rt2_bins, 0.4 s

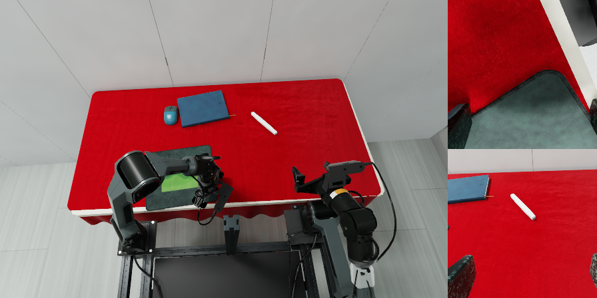R 107 -276 244, 87 12 -47, 9 -99 -9, 100. L 139 49 15, 1 -4 -100, -83 56 -3, 100. Camera -185 8 992, 46 -3 -89, -10 -100 -2

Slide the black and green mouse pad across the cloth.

0 128 128 128 128 128 128 0 128 128 128 127 128 129 0
